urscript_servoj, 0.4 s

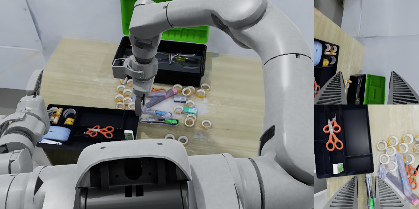R joints 22 -9 -123 -78 85 -57 26, 523 -6 87, 4 8 -100, 96 -27 1, 44. L joints 126 -12 -10 -167 -96 12 56, 440 266 277, 93 3 -36, 36 2 93, 119. Camera -169 -13 903, 65 -5 -76, -8 -100 0
servoj([0.3785, -0.1584, -2.1529, -1.3554, 1.4760, -0.9867, 0.4512]) # right
rq_move(162) # right
servoj([2.1977, -0.2035, -0.1716, -2.9094, -1.6741, 0.2032, 0.9696]) # left
rq_move(2) # left

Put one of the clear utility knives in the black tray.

servoj([0.3599, -0.2839, -2.2274, -1.3351, 1.3854, -0.8716, 0.5196]) # right
rq_move(184) # right
